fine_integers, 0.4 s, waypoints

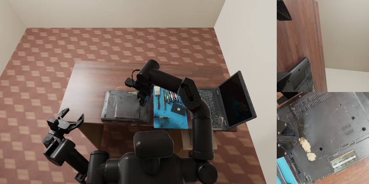R 440 17 74, 1 1 -100, 85 -52 0, 8. L 378 438 122, 90 -36 -25, -38 -93 -1, 103. Camera -91 44 1098, 52 0 -85, -1 -100 -1
43972,1653,7438,-27403,-15318,-122,813,37759,43826,12161,22755,-4547,17642,10300

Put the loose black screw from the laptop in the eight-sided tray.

43776,1615,4428,-27403,-15408,-37,944,37759,43826,12161,22755,-4547,17642,10300
